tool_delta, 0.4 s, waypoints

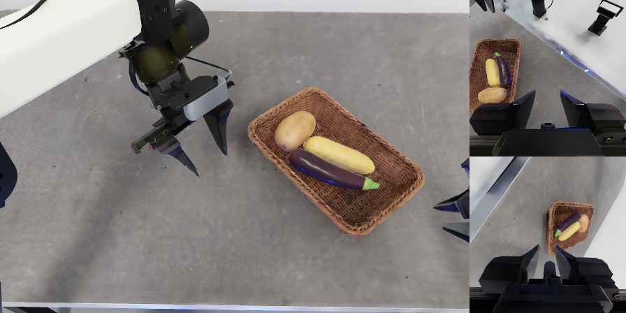R 300 486 233, -36 82 46, -49 -58 65, 30. L -41 461 316, 38 85 -36, -76 7 -65, 49. Camera 617, 0 82 57, 100 0 0

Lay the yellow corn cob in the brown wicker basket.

R501502499500501499501 L500500500500500500501
